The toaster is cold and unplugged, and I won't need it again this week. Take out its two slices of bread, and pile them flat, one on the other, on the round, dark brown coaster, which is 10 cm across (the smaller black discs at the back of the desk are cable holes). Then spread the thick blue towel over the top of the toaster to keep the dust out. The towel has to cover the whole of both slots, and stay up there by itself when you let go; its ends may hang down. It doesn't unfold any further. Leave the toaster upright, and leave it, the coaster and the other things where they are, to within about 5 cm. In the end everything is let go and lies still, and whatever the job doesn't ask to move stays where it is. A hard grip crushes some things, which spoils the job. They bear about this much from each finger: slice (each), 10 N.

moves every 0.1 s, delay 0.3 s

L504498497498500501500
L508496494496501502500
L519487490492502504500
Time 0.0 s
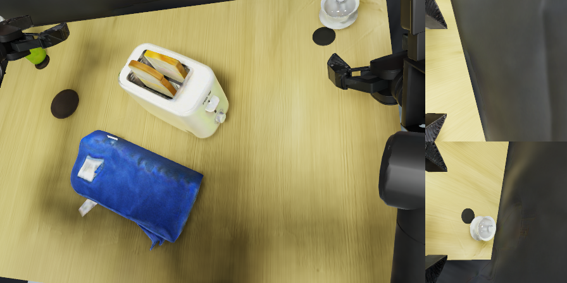C567 R539627336485560579598502518108e531615215 L376621379527556578594503465108e355606255

L525484485488502506500
L519483493494502504500
L514483493493502505500e469458523
L520487485487502506500
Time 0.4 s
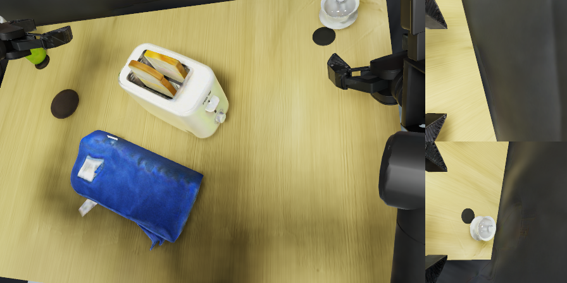C567 R539627336485560579598502518108e531615215 L383620373526567569593502463108e354602260

L517485485488502506500e469443530
L520482479485501508500e479440535
L524481476483501509500e493441539
L520483479485501508500e496448533
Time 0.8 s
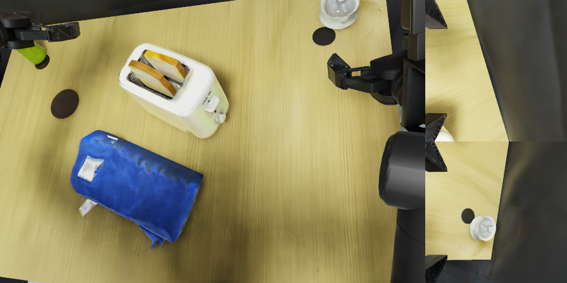C567 R539627336485560579598502518108e531615215 L390617371525574563591503460108e349591269

L521487478484501508500e500449531
L524493478484501509500e505451529
L520499483487500508500e507461522
L519503486490501508500
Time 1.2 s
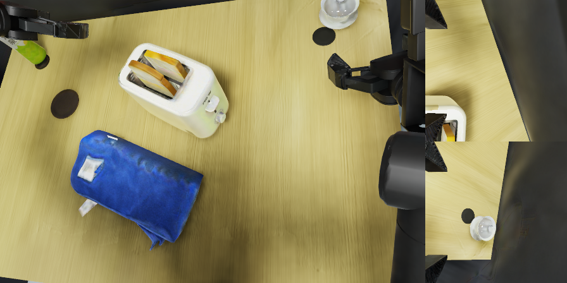C567 R539627336485560579598502518108e531615215 L400613363521585548590502456108e346576279

L523504483489502507500
L524503484490502505500
L522502486490501506500e517470516
L525503484489502506500e522466518
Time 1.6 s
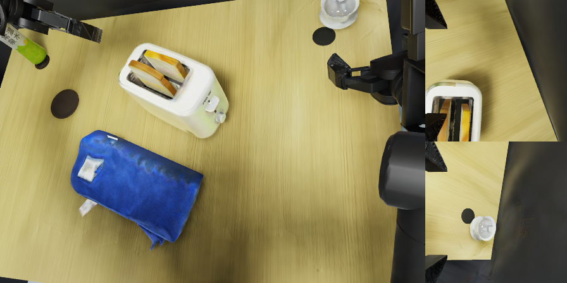C567 R539627336485560579598502518108e531615215 L410613354514594530589502454108e350562287

L522501486491502506500
L517502489492501505500
L514502491493501505500
L513502492495501504500e518478508
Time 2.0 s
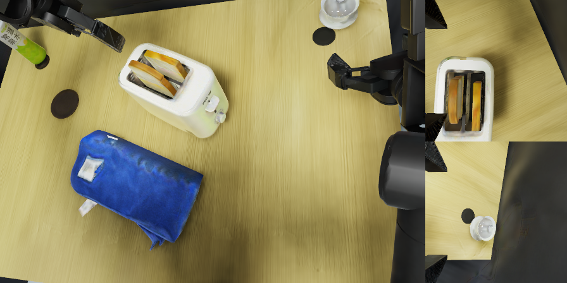C567 R539627336485560579598502518108e531615215 L421614347508599515587500452108e359553294

L510501494496501503500e514476506
L505499497497501503500
L505500497498500502500
L505501497498500502500
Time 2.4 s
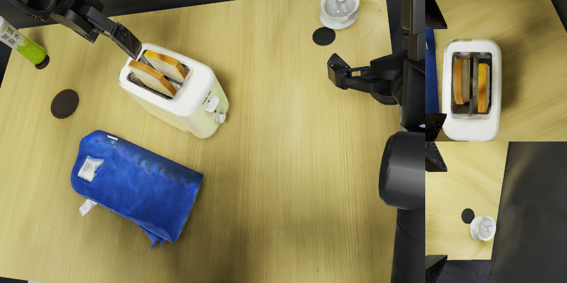C567 R539627336485560579598502518108e531615215 L427615343503600505587500450108e367547298

L505500497498500502500e511482502
L505500497498500502500e512478502
L501498500499500503500
L502500499
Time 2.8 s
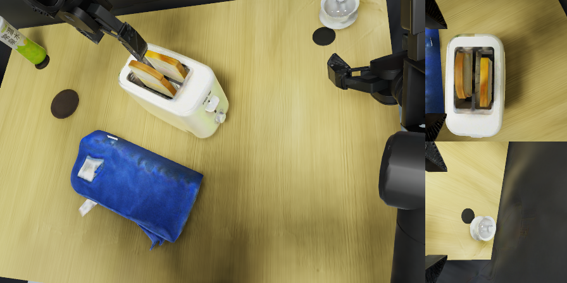C567 R539627336485560579598502518108e531615215 L430616341502600501586498450108e370543299

L501500500
Le503493500
Le502493500
L498499502
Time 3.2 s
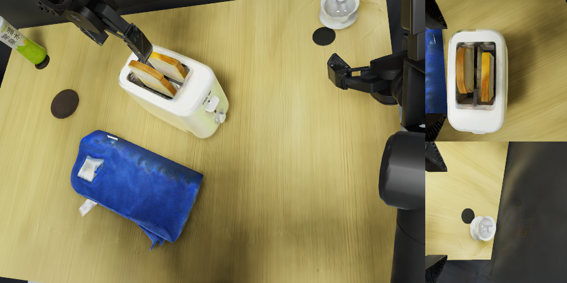C567 R539627336485560579598502518108e531615215 L431616340500600500586500449108e373538299

hold
hold
hold
hold
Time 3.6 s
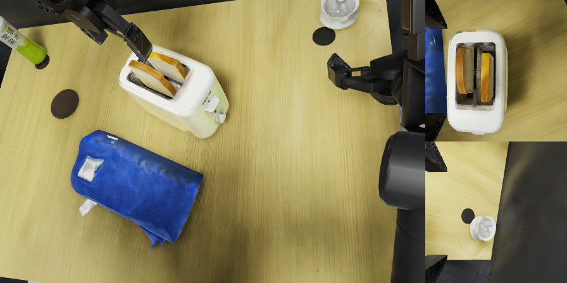C567 R539627336485560579598502518108e531615215 L431616340500600500586500449108e374537299

hold
hold
hold
hold
hold
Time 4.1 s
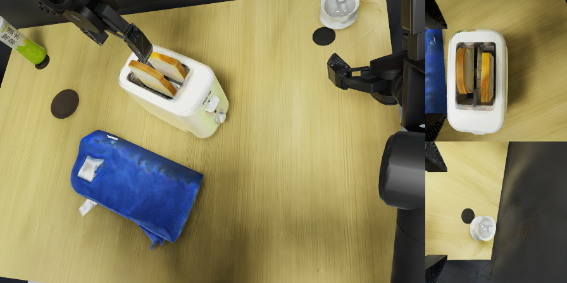C567 R539627336485560579598502518108e531615215 L431616341500600501586500450108e374538299

hold
L500506501500500500495
L500512501499500500495
L501524500499500500495
L502531501499500500495
L503532499
L502527498e503512501
L502518497e501505500
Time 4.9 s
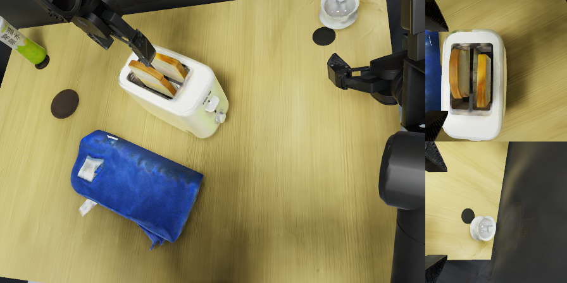C567 R539627336485560579598502518108e531615215 L430624342499600501586501450103e374541300

L500514499
L501514498
L501514498
L502511498
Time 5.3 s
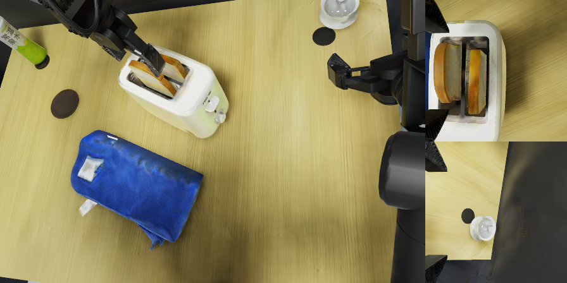C567 R539627336485560579598502518108e531615215 L430632342500600500586500450101e376546300

L502509498
L502508498
L502508499
L501509499
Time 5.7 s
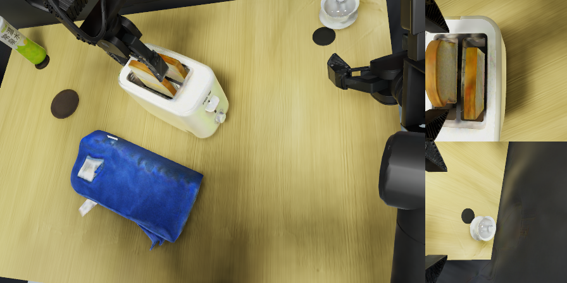C567 R539627336485560579598502518108e531615215 L430637342499600500586500450101e376548300

L501507499
L501504498
L502502499
L502501499
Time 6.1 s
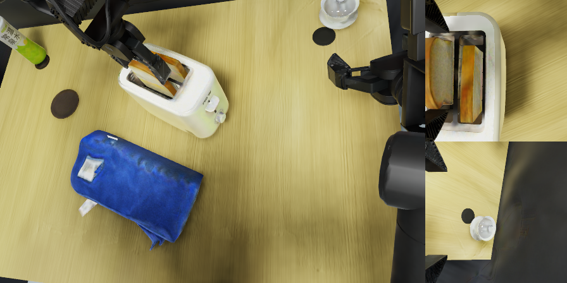C567 R539627336485560579598502518108e531615215 L430639342499600500586500450101e376549300

L501501499
L501501498
L501501499
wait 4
L500500499500500500495
L500499500500500500495
L500499500500499500495
L500499500500499500494
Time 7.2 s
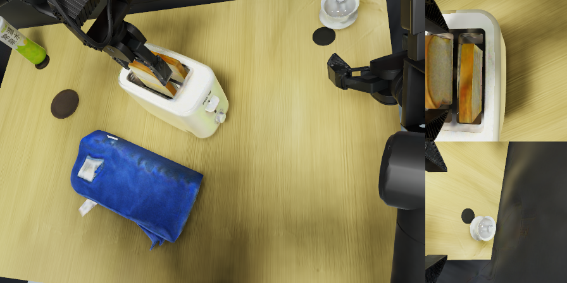C567 R539627336485560579598502518108e531615215 L431639341500600499586500450100e377550300

L499499501500500500494
L499499501500500500494
L500499500500500500494
L501499500500500500494
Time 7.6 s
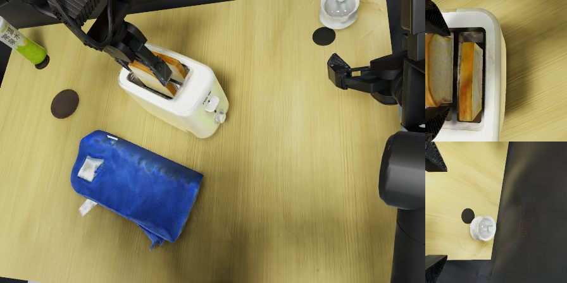C567 R539627336485560579598502518108e531615215 L431639341500600499587500450093e377550300

L500499500500500500494
L500500500500500500494
L500500500500500500494
L500500500500500500494
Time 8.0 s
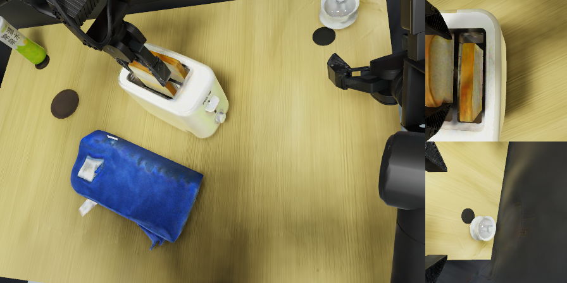C567 R539627336485560579598502518108e531615215 L431639341500600499587500450087e377550300

L500500500500500500495
hold
hold
L500494500
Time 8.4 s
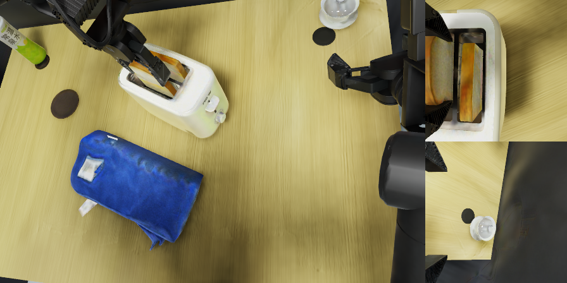C567 R539627336485560579598502518108e531615215 L431639341500600499587500450082e377550300

L499488500500500500507
L499473500
L498462500
L498456501
L496455502
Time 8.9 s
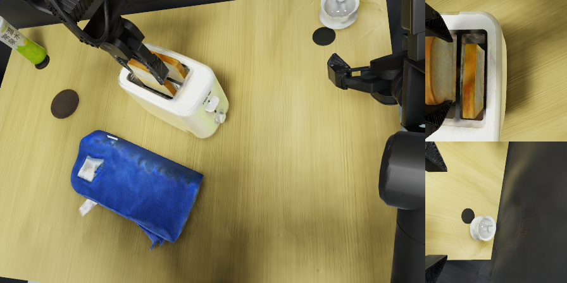C567 R539627336485560579598502518108e531615215 L431634341500600498587499450082e376546300

L485466504505498499500
L475476507509496498500
L467490506511496497500
L468497506512496497500
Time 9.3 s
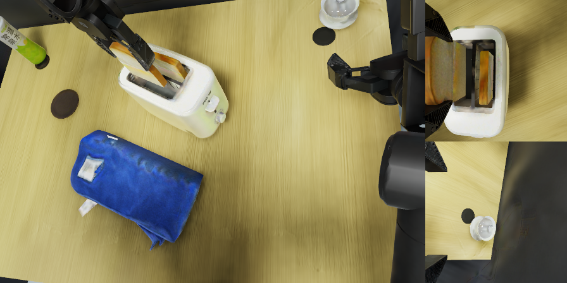C567 R539627336485560579598502518108e531615215 L429618341501600501587500451082e370538298

L469502504510495496500e457504478
L469504503509496496500
L466503505510496497500
L468502505510495497500
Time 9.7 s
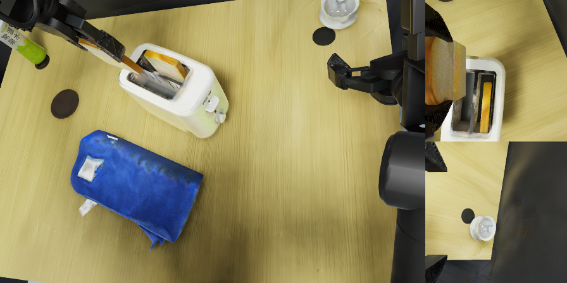C567 R539627336485560579598502518108e531615215 L415616344504598518591504458082e352537290

L468504504510495496500
L467504504511495496500
L467504504510495497500
L469508504510495497500
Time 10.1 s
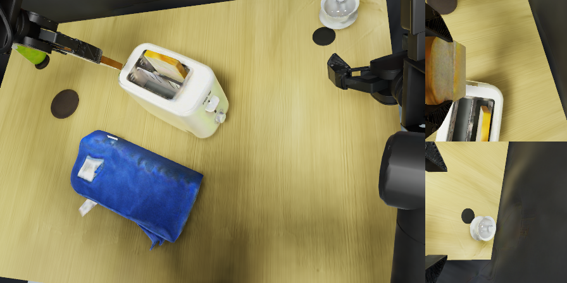C567 R539627336485560579598502518108e531615215 L400617348506594533594507465082e338541279

L469511504510495496500
L470513502508496497500
L472517503508496498500
L474522503508496497500
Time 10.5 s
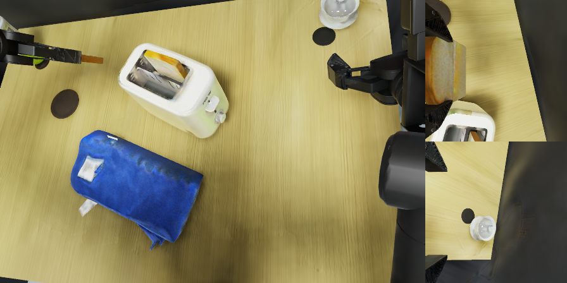C567 R539627336485560579598502518108e531615215 L386620351507587548596507474082e327545266

L474528500507496497500
L484519498504498499500
L484519497503498499500
L480521503506497498500
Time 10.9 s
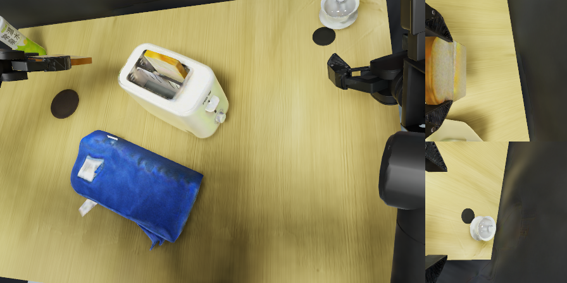C567 R539627336485560579598502518108e531615215 L374627353506580560598507481082e321549255

L472529501506495498500
L483521499504497498500
L482521499504498498500
L478523503506497498500
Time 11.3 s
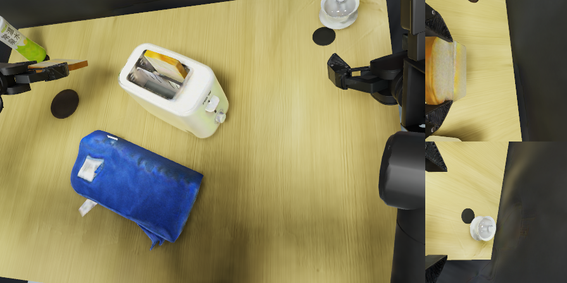C567 R539627336485560579598502518108e531615215 L367634355506574567599506485082e319551250

L470530500506495499500
L482521498504497499500
L482521498504498499500
L478522504507497498500
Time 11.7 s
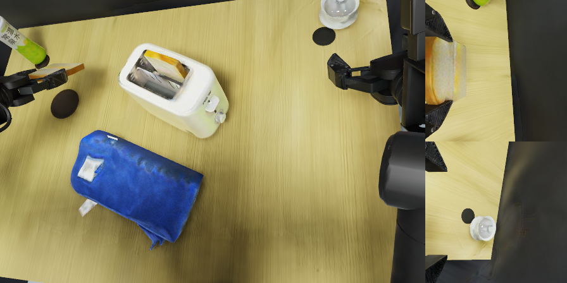C567 R539627336485560579598502518108e531615215 L358643356504567574599505490082e319554247

L472531501506496498500
L483523498503498499500
L485519499503498500500
L486516503505498499500
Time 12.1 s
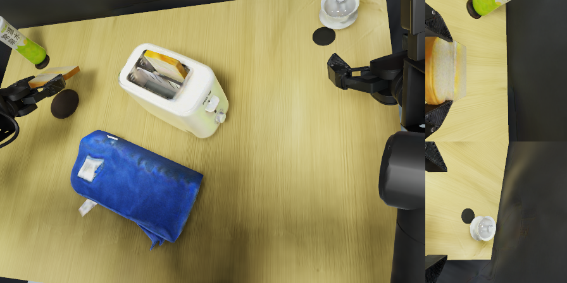C567 R539627336485560579598502518108e531615215 L349651358502560580600503495082e319557248

L484519499503498499500e504515502
L487516498502498499500e503513500
L489512500503498499500
L493510500
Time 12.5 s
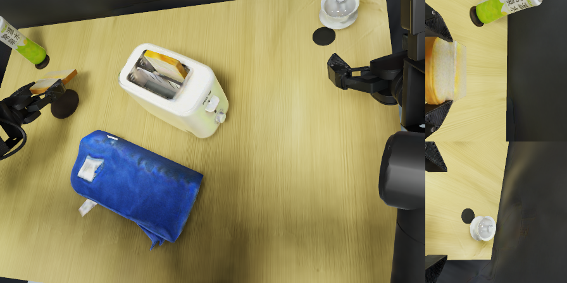C567 R539627336485560579598502518108e531615215 L344656359501555583600502498082e321561250

L494508500501499500500
L495507500502499500500
L495507500
L495508499501500499500
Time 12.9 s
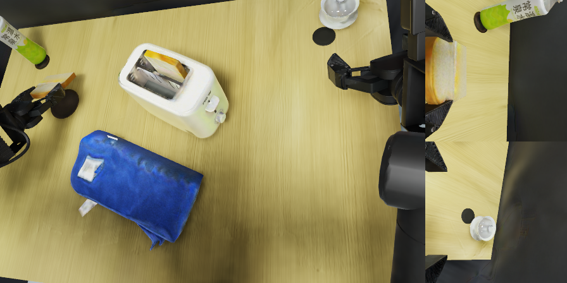C567 R539627336485560579598502518108e531615215 L341659359500552585600501500082e322564250

L495506500
L497506499
L499503499
hold
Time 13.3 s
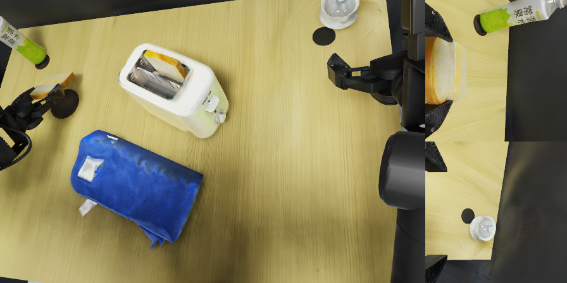C567 R539627336485560579598502518108e531615215 L339661360500550587600500501082e322566251

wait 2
L500506499
L499510499
L497517497
L497521497
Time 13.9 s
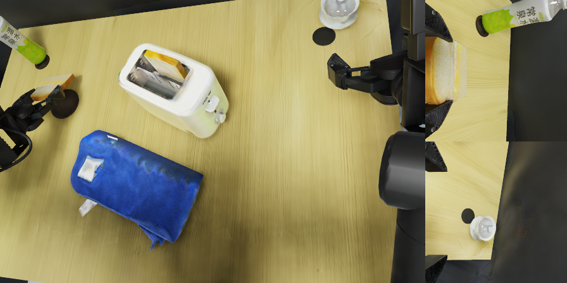C567 R539627336485560579598502518108e531615215 L338663360500550587600500501082e323568252

L498516497
L499513495
L498512495500499500500
L500513493
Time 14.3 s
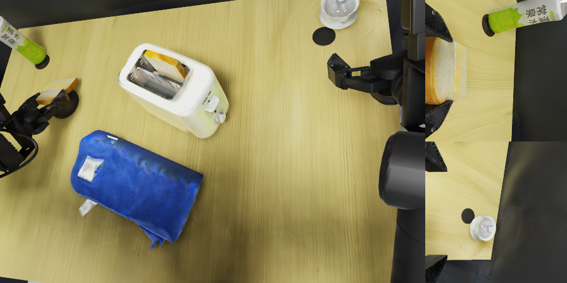C567 R539627336485560579598502518108e531615215 L338669359500550586600500500082e325571254

L500511495
L500510495
L500510495
L500509496
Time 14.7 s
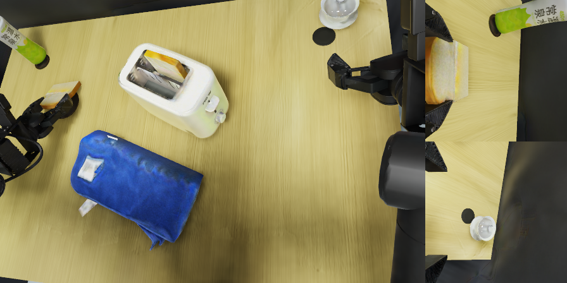C567 R539627336485560579598502518108e531615215 L337673357499550587600500501082e327574254

L500507497
L500506497
L500507497
L500506497
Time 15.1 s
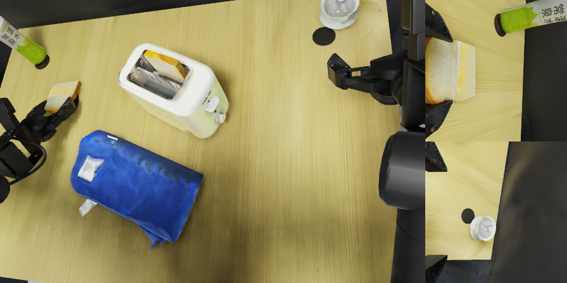C567 R539627336485560579598502518108e531615215 L337675356499550587600500501082e328576255

L500503498
L500502499
hold
hold
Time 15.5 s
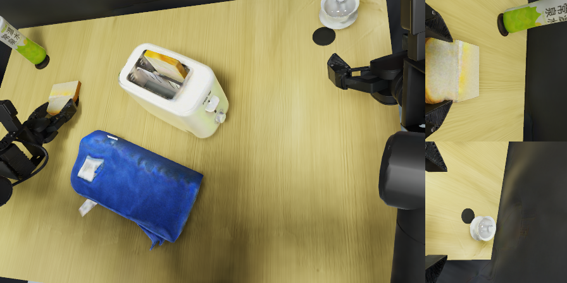C567 R539627336485560579598502518108e531615215 L337676356499550587600500501082e328577255

hold
L500501499500500500527
L500500499500500500527
L500500500500500500521
L500499500500500500508
L499493499
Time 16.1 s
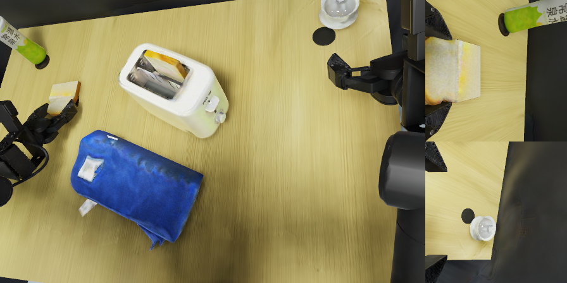C567 R539627336485560579598502518108e531615215 L337677356499550586600500501100e328577255

L499487498
L501473496
L504462494
L516457496496502501500
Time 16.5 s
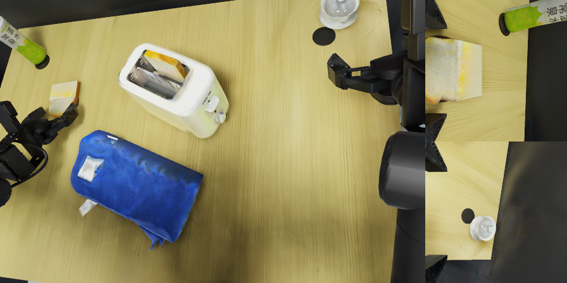C567 R539627336485560579598502518108e531615215 L337675355499550586600500501108e326573253

L527458498492504502500
L540454505491506502500
L545456507489507503500
L549455508489507503500
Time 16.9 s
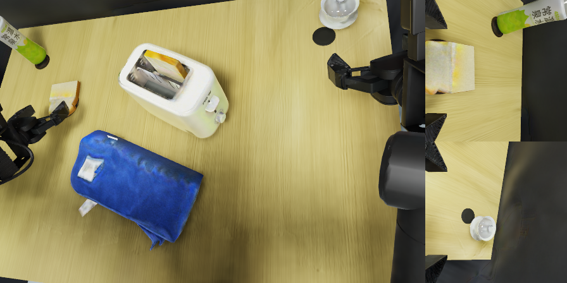C567 R539627336485560579598502518108e531615215 L344660350500560580600503497108e320562247

L549454508489507503500
L549455507489507503500
L549455508489508503500
L549456507489508503500
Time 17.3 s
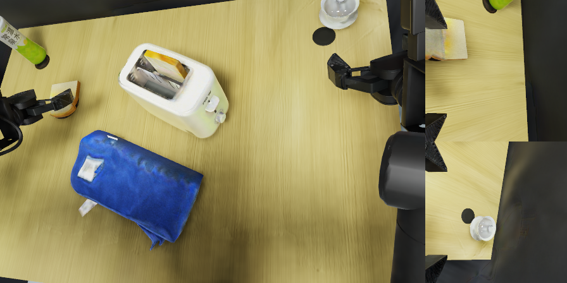C567 R539627336485560579598502518108e531615215 L361648350504573568599506489108e319555248

L547456508489507504500
L540464508491506504500e521500539
L535472508493506503500e522502535
L533482503491505502500
